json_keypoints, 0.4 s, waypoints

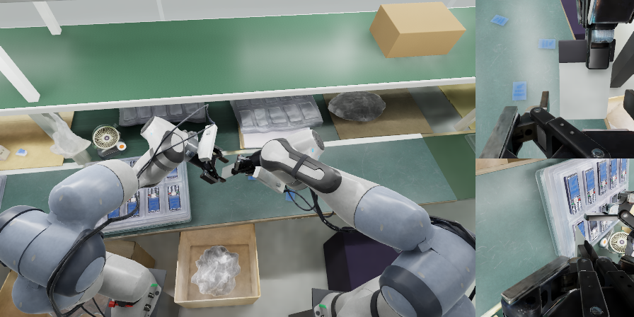R 400 59 309, -1 71 -71, -1 71 71, 4. L 409 95 282, 0 -71 -71, -100 0 0, 82. Camera -99 19 1221, 52 3 -85, 11 -99 3
{"right": {"points": [401.0, -25.6, 394.0, 400.3, 50.8, 300.7, 400.1, 67.7, 317.6]}, "left": {"points": [409.1, 180.0, 367.1, 358.0, 94.9, 282.7, 459.6, 95.0, 282.2]}}

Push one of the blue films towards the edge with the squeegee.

{"right": {"points": [504.3, -95.7, 344.3, 519.3, -47.7, 234.9, 512.4, -30.8, 243.2]}, "left": {"points": [409.1, 180.0, 367.1, 358.3, 94.8, 282.8, 459.3, 95.1, 282.1]}}
